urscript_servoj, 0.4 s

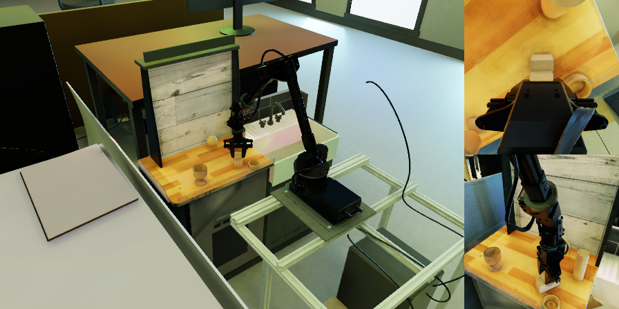R joints 8 26 25 3 37 39, 306 41 44, 0 0 -100, -54 -84 0, 28. Camera -579 638 766, 69 -45 -56, -54 -84 0
servoj([0.1332, 0.4530, 0.4448, 0.0454, 0.6499, 0.6726])
rq_move(127)

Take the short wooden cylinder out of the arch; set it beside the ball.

servoj([0.1338, 0.3876, 0.4220, 0.0410, 0.7418, 0.5973])
rq_move(255)
